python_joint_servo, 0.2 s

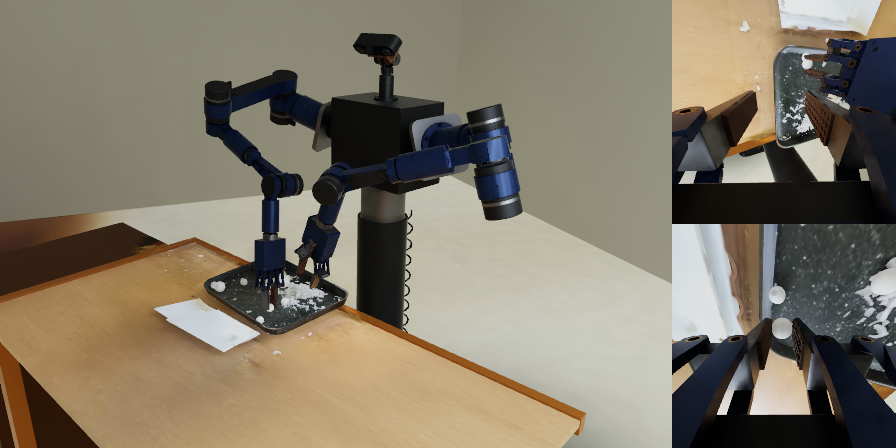R joints -7 85 -80 -107 -63 -6, 400 0 75, 15 14 -98, -97 -15 -17, 21. L joints 4 41 -103 76 -51 117, 358 117 183, 1 -39 -92, 1 -92 39, 49. Torso joints 89. Base. Camera 1230 1227 846, -62 -71 -34, -75 66 0
right.servo_j([-0.129, 1.487, -1.395, -1.863, -1.100, -0.101])
right.gripper.move(0.021)
left.servo_j([0.067, 0.718, -1.792, 1.320, -0.882, 2.048])
left.gripper.move(0.049)
torso.move(0.089)
base.move(0.000, 0.000, 0.000)

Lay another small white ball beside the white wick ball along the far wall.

right.servo_j([-0.134, 1.439, -1.427, -1.851, -1.107, -0.110])
right.gripper.move(0.014)
left.gripper.move(0.050)
base.move(0.000, 0.000, 0.001)
